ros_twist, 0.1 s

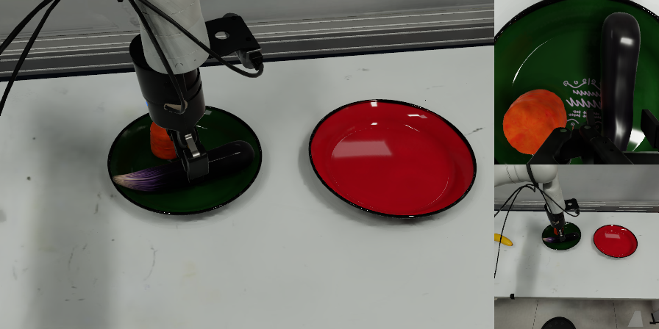R 527 145 45, 9 -3 -100, -70 -71 -5, 51. Camera -21 -176 704, 64 26 -72, 38 -92 0

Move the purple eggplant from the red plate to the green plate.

twist: {linear: {x: 0.003, y: 0.002, z: 0.242}, angular: {x: 0.00, y: 0.00, z: 0.00}}
gripper: {position: 0.052}
